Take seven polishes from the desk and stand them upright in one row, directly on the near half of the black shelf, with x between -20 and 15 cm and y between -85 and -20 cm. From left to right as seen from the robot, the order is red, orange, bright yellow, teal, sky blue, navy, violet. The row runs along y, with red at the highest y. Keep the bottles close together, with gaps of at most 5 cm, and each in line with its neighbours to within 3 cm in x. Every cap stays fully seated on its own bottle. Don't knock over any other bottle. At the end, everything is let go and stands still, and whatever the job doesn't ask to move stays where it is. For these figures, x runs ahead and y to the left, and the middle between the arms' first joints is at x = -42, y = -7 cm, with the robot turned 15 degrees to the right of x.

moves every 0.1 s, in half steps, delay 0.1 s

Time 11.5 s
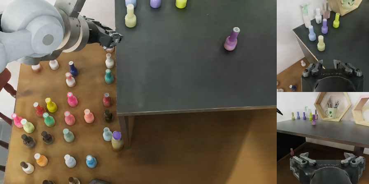C562 R608674308461529588591498541102e583684179 L483659375540574555581500441032e385577279

L394570522496480502500e470518483
L402580525498480502500
L408586527498480500500
L416600526496482502500
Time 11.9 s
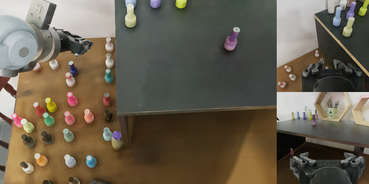C562 R608674308461529588591498541102e583684179 L463674380531575558588499453032e379583276

L420600530498482502500
L428606529498484502500
L431610531498486502500
L440610530498488502500e494568527
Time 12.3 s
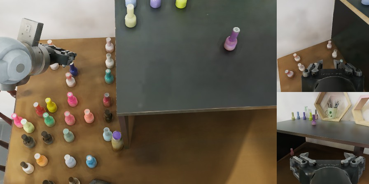C562 R608674308461529588591498541102e583684179 L448695386523576561593500464032e377592280

L448608527498490500500e494574525
L462590524
L470572523
L486550517
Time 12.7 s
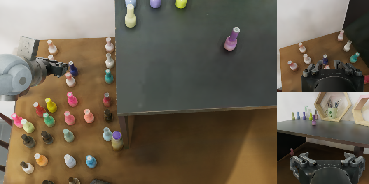C562 R608674308461529588591498541102e583684179 L439715390520577561595500469032e377603285

L491538511
L497516508e500518504
L498504504e496512498
L500496504
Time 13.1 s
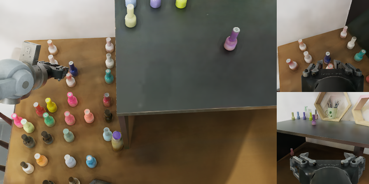C562 R608674308461529588591498541102e583684179 L437722391520577561595500469032e378608287

L498498504
L498498502
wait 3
L505512512
L508524521
L513540533
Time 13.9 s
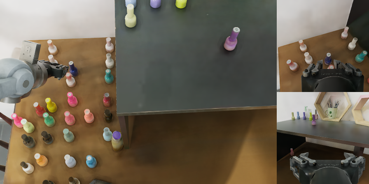C562 R608674308461529588591498541102e583684179 L437723393520577561595500469032e379609288

L512548541
L510544537
L505536532
L504522524e513528511
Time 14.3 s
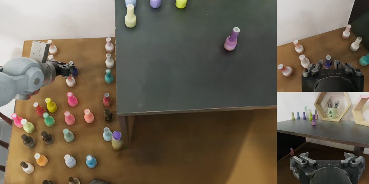C562 R608674308461529588591498541102e583684179 L440732400520577561595500469032e385615294

L503514516e507522505
L501506508500500500468
L500502502500500500468
L504500500500502500479
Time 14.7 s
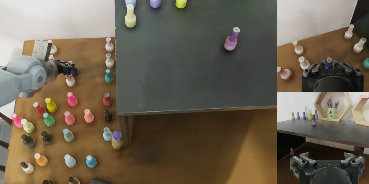C562 R608674308461529588591498541102e583684179 L440734402520577561595500469019e387618296

L504500500500502500485
L504500500500500500485
L502500500500500500485
hold
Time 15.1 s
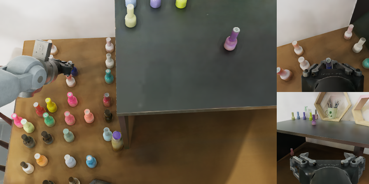C562 R608674308461529588591498541102e583684179 L440734402520577561595500469016e387618296

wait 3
L502488500
L502474500
L502446500
L502430500
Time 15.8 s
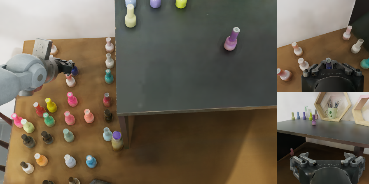C562 R608674308461529588591498541102e583684179 L441731402520577560595500469016e386616295

L516404495
L525388488502504500490e467466465
L538374480502510500490e464466461
L546374474502510498490
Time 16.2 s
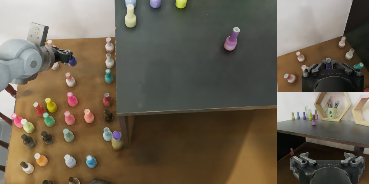C562 R608674308461529588591498541102e583684179 L443712400520577560594501467016e382608290

L555374467502512498490
L556378459502514500490
L556382455500516500490
L558382454500518500490
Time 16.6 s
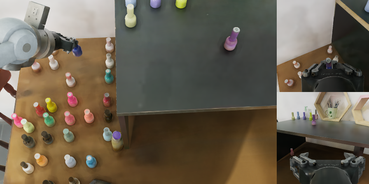C562 R608674308461529588591498541102e583684179 L453687393526577558591500459016e378599284

L560384456502518500490
L564386454502518498490
L570392453502520498490e514438481
L576394455502520500490e532412479
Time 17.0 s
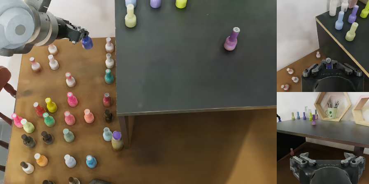C562 R608674308461529588591498541102e583684179 L466665384534577554585500448016e378589279

L584406456502520502490
L591414459502518502490
L603432464500518500490e570418497
L612440471500518502490e581426505
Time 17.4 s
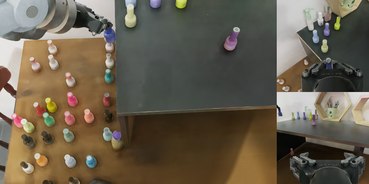C562 R608674308461529588591498541102e583684179 L485647374541577549577499436016e387573277

L615462485502516502490
L624478490502516500490
L630498496500514498490
L631510500500512498490e602484541
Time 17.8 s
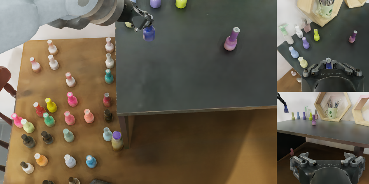C562 R608674308461529588591498541102e583684179 L510640370546577544569500427016e404564282

L627524506502512500490e606494540
L622534511502510502490
L606540512
L592540514500502498490
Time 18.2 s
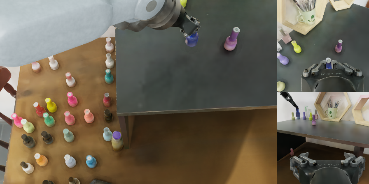C562 R608674308461529588591498541102e583684179 L536647370549577540562501422016e424564291

L564538514
L545538512
L527530508
L517526506
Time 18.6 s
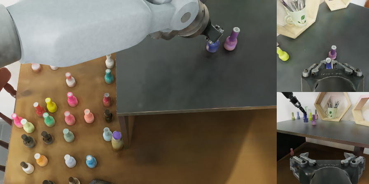C562 R608674308461529588591498541102e583684179 L548655371550577539561500421016e435569296

L505516506e499520514
L501510506e493516511
hold
hold
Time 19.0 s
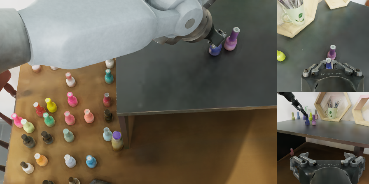C562 R608674308461529588591498541102e583684179 L550658372550577539562500421016e437572299

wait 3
L498500502500500500518
L498500500500500500518
L498500500500500500515
L500498500500500500505
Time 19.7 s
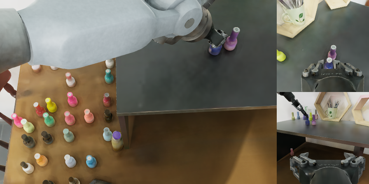C562 R608674308461529588591498541102e583684179 L550658372551577540562500421030e436572299

L493492495
L487484489
L466474483
L454468476
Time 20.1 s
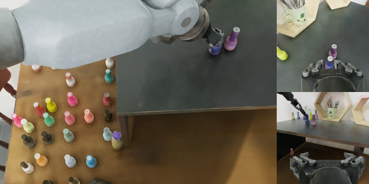C562 R608674308461529588591498541102e583684179 L547656371550577540562500422032e433570297

L425470471502500498500
L408474466504502496500
L388486464505502491500
L382494461507502489500
